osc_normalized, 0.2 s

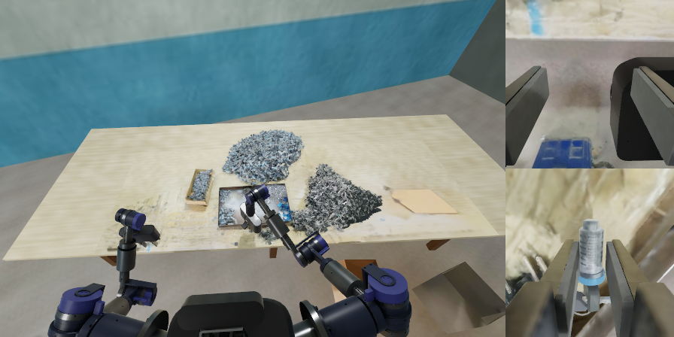R 514 -63 46, 0 0 -100, 84 54 0, 15. L 423 460 124, 3 -2 -100, 0 -100 2, 49. Camera -100 -60 1252, 67 -2 -75, -6 -100 -2

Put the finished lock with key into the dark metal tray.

[0.001, 0.002, 0.076, 0.000, 0.000, 0.000, 0.72, 0.000, 0.000, 0.000, 0.000, 0.000, 0.000, -0.06]
